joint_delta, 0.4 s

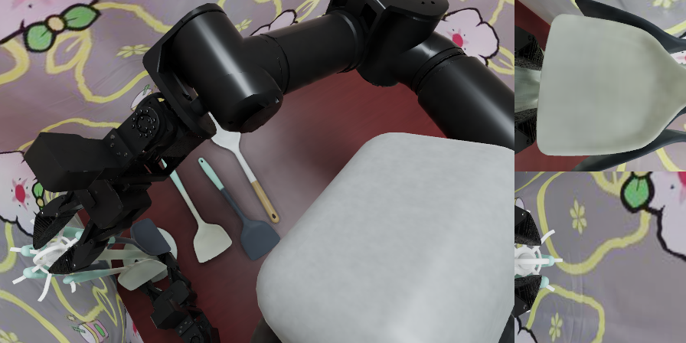R joints -77 -12 68 -110 -76 44 5, 304 300 417, -8 92 -39, 100 8 0, 34. L joints 44 24 -12 -104 18 -24 27, 294 298 37, 94 17 -30, 17 -98 -1, 43. Camera 156 59 873, 20 -13 -97, -54 -84 0

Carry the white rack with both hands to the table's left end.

R498498491497491499500502 L515501500489495495505503
